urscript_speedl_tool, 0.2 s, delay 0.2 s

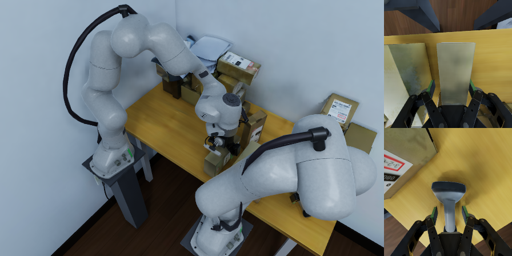R 479 1090 531, -7 97 22, 97 1 26, 70. L 150 1026 732, 0 100 1, -80 -1 61, 88. Camera 1113, 0 76 65, 100 0 0

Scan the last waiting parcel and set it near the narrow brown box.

speedl(in_tool([0.049, 0.003, -0.178, 0.00, 0.00, 0.00]), a=5) # right
rq_move(50) # right
speedl(in_tool([-0.001, -0.002, -0.186, 0.01, 0.01, 0.00]), a=5) # left
rq_move(0) # left
